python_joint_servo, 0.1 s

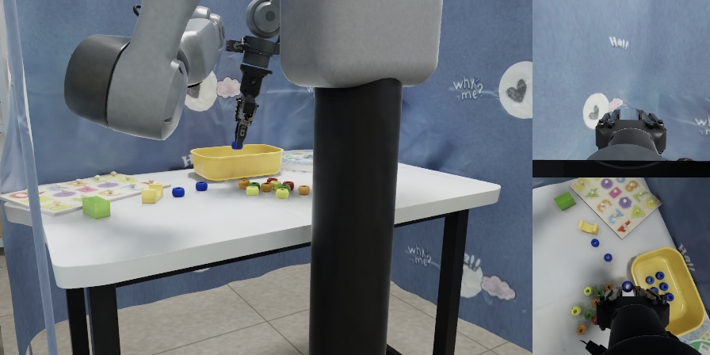R joints 46 74 -115 97 101 -28 -2, 459 -27 101, 11 19 -98, 95 -31 5, 27. L joints 69 -67 -7 -122 -21 17 -69, 476 315 303, 81 57 -8, 58 -82 0, 39. Camera -556 464 268, 85 -48 -22, -49 -87 0
right.servo_j([0.807, 1.291, -2.015, 1.686, 1.762, -0.485, -0.039])
right.gripper.move(0.027)
left.servo_j([1.211, -1.166, -0.115, -2.135, -0.368, 0.305, -1.203])
left.gripper.move(0.039)

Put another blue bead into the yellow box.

right.servo_j([0.810, 1.289, -2.017, 1.686, 1.762, -0.487, -0.045])
right.gripper.move(0.008)
left.gripper.move(0.040)
